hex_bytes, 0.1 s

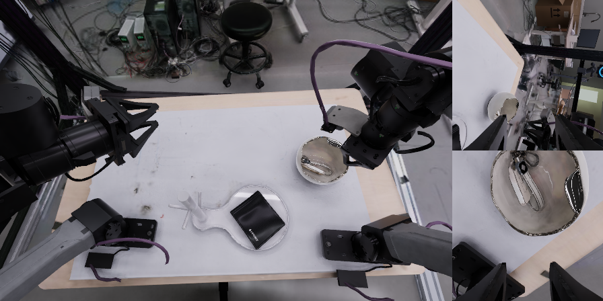R 264 439 194, 3 100 1, 69 -3 73, 33. L -148 330 229, 64 38 66, 26 -92 28, 36. Camera 616, -3 90 43, 100 3 0

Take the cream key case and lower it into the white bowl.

80480780B8008008009E980080080080080080099A
